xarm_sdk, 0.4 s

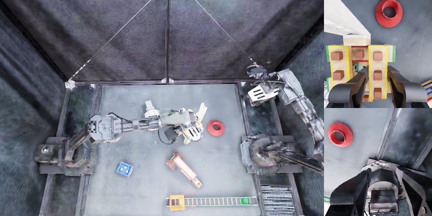R 192 -396 234, 0 0 -100, 35 -94 0, 39. L 104 -112 141, 12 -21 -97, -87 -49 0, 31. Camera -188 18 1056, 40 2 -92, 0 -100 -2
right.set_servo_cartesian([192.5, -396.3, 233.7, 179.9, 0.1, 20.2])
right.set_gripper_position(552)
left.set_servo_cartesian([103.7, -112.3, 141.3, 179.8, -13.9, -60.3])
left.set_gripper_position(441)

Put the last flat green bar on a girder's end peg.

right.set_servo_cartesian([192.7, -396.1, 233.4, 179.9, 0.1, 20.2])
right.set_gripper_position(544)
left.set_servo_cartesian([111.3, -109.1, 144.4, 180.6, -14.6, -60.1])
left.set_gripper_position(0)
